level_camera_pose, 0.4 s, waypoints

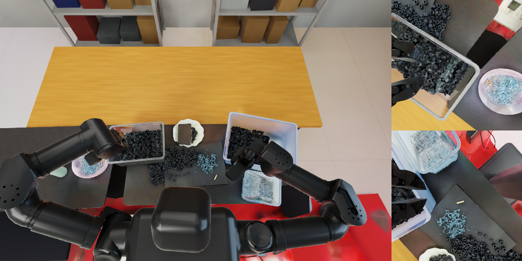R 205 971 241, -7 100 1, -75 -6 66, 17. L -336 955 325, -5 97 25, -60 -23 76, 30. Camera 1170, 1 92 40, 100 -1 0
R551743310493600501425494566017 L416739331495597525440477576030

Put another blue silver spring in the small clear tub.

R530745332498600501423498564018 L416739332494597525440477576030
